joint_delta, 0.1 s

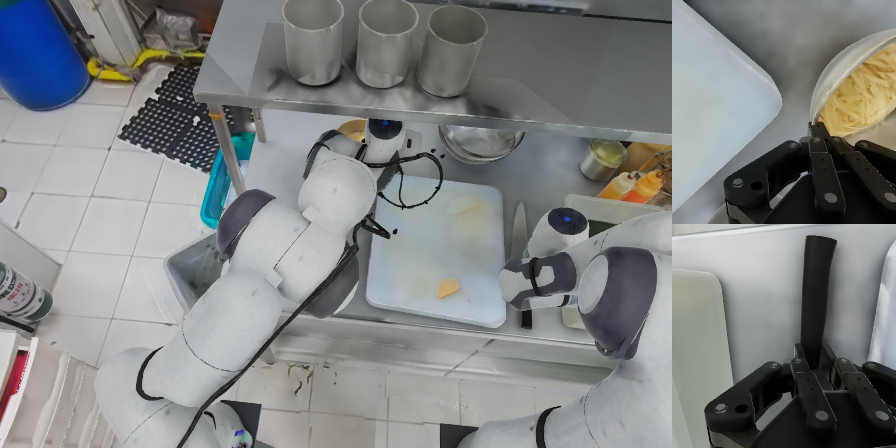R joints -3 12 -11 -151 -25 163 12, 409 -417 23, -2 -17 -98, 7 98 -17, 21. L joints -42 48 20 -90 -13 160 26, 728 -32 80, 42 -7 -90, 68 68 26, 2. Camera -33 46 1083, 48 3 -88, 10 -99 2

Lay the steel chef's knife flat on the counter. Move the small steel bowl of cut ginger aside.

R500500500500500500500479 L496506505500503500493498
